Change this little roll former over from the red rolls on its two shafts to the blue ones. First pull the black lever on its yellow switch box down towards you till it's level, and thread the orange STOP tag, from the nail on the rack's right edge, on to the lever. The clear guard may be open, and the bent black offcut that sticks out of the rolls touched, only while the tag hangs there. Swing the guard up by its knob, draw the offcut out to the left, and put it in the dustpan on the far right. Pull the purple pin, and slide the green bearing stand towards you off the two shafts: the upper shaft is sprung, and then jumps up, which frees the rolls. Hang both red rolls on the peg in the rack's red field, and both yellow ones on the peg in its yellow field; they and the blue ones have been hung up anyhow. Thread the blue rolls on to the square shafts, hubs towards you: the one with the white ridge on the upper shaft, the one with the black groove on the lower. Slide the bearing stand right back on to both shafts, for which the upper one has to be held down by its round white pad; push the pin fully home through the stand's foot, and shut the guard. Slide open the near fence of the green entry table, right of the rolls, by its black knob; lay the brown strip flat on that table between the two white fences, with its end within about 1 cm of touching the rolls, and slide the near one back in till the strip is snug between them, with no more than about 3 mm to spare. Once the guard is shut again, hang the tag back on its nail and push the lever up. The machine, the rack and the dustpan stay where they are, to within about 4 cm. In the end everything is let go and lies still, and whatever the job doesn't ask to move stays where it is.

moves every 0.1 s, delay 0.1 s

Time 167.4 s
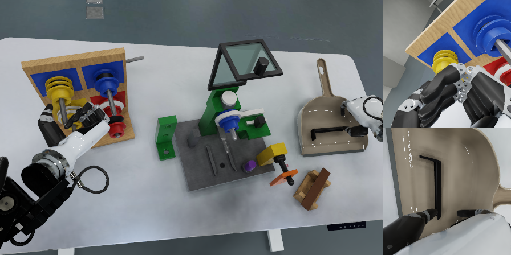C564 R648668343492597525483474595030e654584256 L457632314444538574573565522052e438590207

L496498510
L498499509
L498501510
L498499510
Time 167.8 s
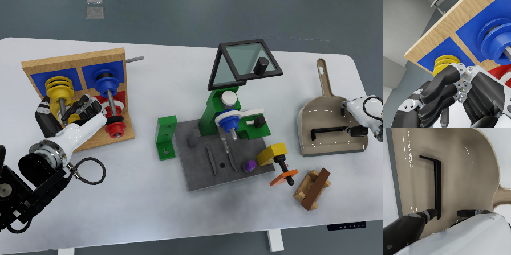C564 R648668343492597525483474595030e654584256 L455631318444538574572565522052e438590210

L499499507
L500500504501500499465
L501500502501500499465
L500500501500500500487e498497502
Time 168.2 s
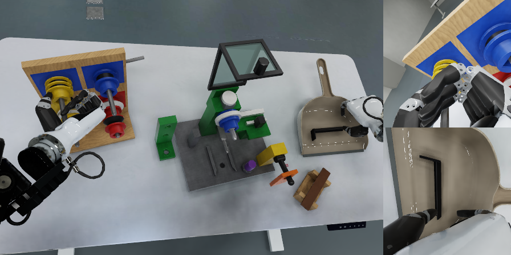C564 R648668343492597525483474595030e654584256 L455631320444537574573565523035e438591211

L500500501500500500489e498496502
L499499501500500500489
L500499501500500500489
L501498499
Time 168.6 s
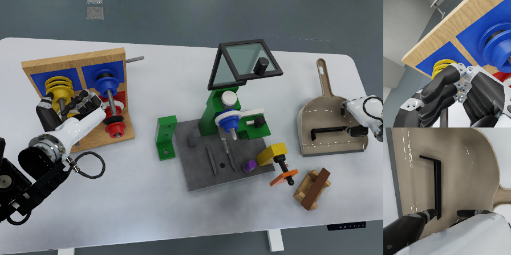C564 R648668343492597525483474595030e654584256 L455631320444538574573564523034e437590212

L501498497
L503498491
L504500486
L505501484
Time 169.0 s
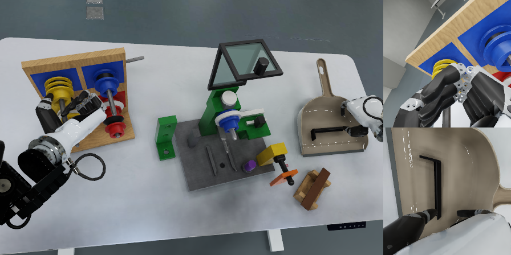C564 R648668343492597525483474595030e654584256 L456630319444537574573564523034e437589210

L504502486
L505502486
L505501485
L505501485e495489491
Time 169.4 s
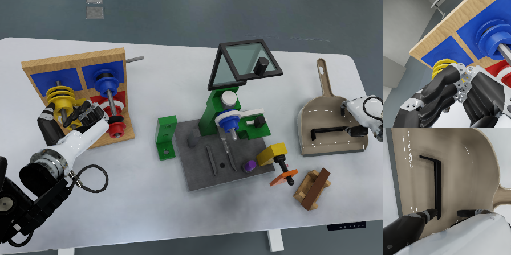C564 R648668343492597525483474595030e654584256 L458630313444537574573564523034e436588206

L504501486e495489493
L504500487
L505501485
L505501484
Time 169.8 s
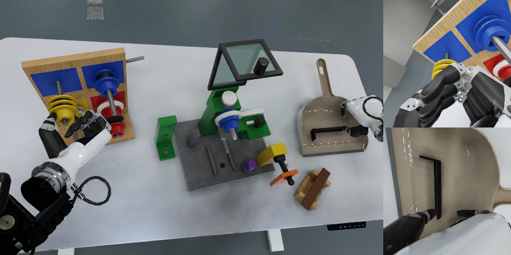C564 R648668343492597525483474595030e654584256 L459630308444537574573565523034e435585202

L504501486
L505501486
L505501485
L505501485
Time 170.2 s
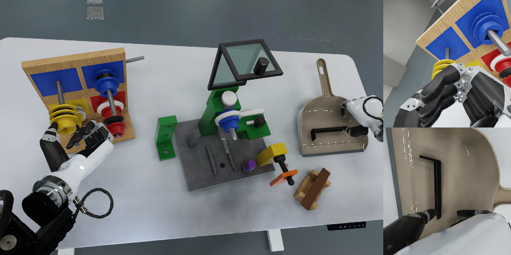C564 R648668343492597525483474595030e654584256 L461629303444537574573565523034e435583198

L505501486
L505501487
L504501488
L504501490
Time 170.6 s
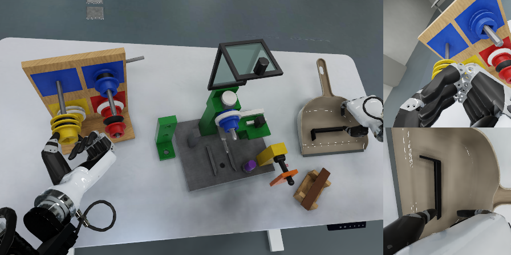C564 R648668343492597525483474595030e654584256 L463629299444537574573565523034e435581195

L504501491
L503501491
L503501492
L503501493
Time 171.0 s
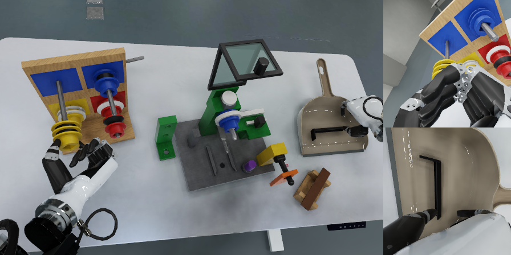C564 R648668343492597525483474595030e654584256 L464629295444537574573565523034e435579193

L502496492
L502491490
L503491488
L502494489
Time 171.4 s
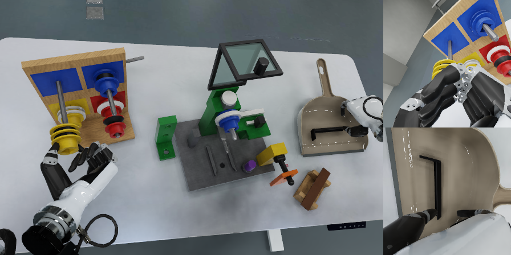C564 R648668343492597525483474595030e654584256 L464626292444537574573565523034e435576191

L502499493
L501501496
L501501498e498495502
L501501499
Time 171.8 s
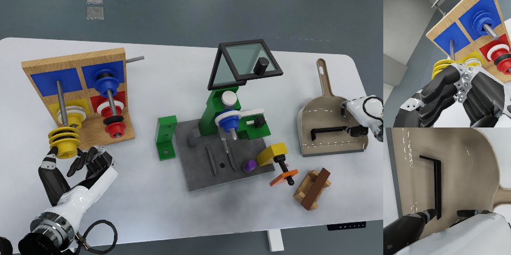C564 R648668343492597525483474595030e654584256 L464625290444537574573565523034e434573189

hold
hold
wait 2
L498504501501499500490e502506498
L493515505503498500490e510521493
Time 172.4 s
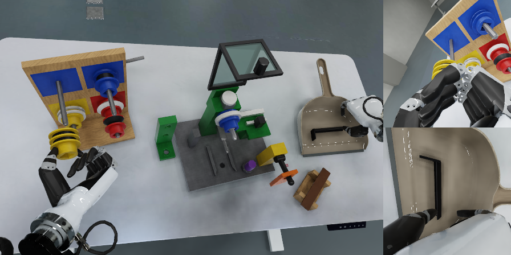C564 R648668343492597525483474595030e654584256 L464625290444537574573565523034e435574189

L488533506503498500490e520538488
L493549502e530548487
L503559496498498498490e536549489
L514556494496499497490e535542493
